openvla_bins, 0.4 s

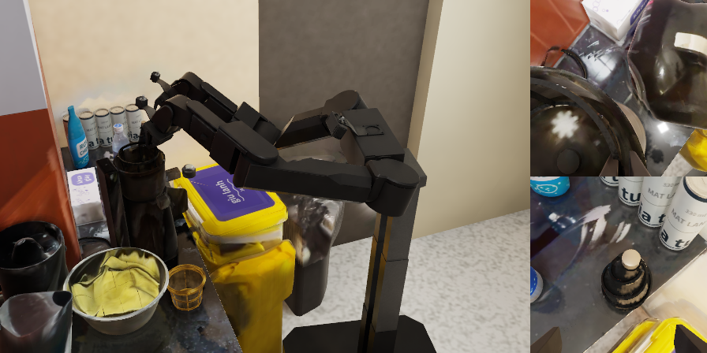R -378 -241 2202, -67 46 58, 30 -55 78, 62. L -330 -92 1767, -53 54 65, 52 -40 75, 6. Base. Camera 1262, 0 -83 -56

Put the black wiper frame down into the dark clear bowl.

128 128 128 128 128 128 156 128 130 130 128 128 128 0 128 128 128
